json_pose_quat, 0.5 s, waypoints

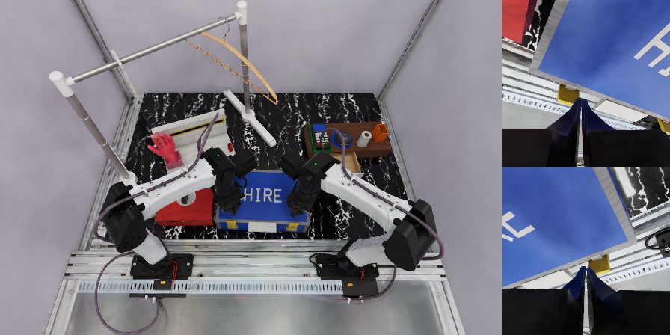R 141 -126 127, 4 0 -100, -53 -85 -2, 0. L 147 72 128, 4 0 -100, 48 -88 2, 0. Camera -171 12 947, 50 0 -86, 0 -100 0
{"right": {"position": [0.141, -0.126, 0.127], "rotation": [0.003, -0.961, 0.275, -0.018], "gripper": 0.000}, "left": {"position": [0.147, 0.072, 0.128], "rotation": [0.004, 0.969, 0.246, 0.018], "gripper": 0.000}}

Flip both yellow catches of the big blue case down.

{"right": {"position": [0.109, -0.127, 0.104], "rotation": [-0.002, -0.957, 0.291, -0.014]}, "left": {"position": [0.115, 0.075, 0.105], "rotation": [-0.002, 0.966, 0.257, 0.014]}}
